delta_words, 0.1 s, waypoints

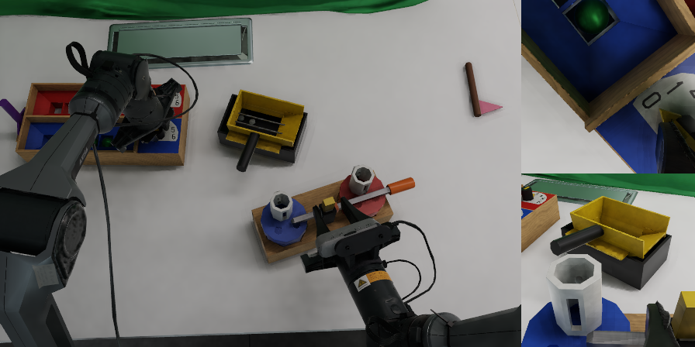R 81 734 251, -31 31 90, 95 -1 32, 38. L -210 785 422, 0 99 14, 64 -11 76, 20. Camera 858, -3 92 39, 100 4 0

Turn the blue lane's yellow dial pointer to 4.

R right 25 up 51 near 2 tipnear 1 cw 1 tipleft 7 open 1 L left 1 cw 6 tipleft 1 close 6
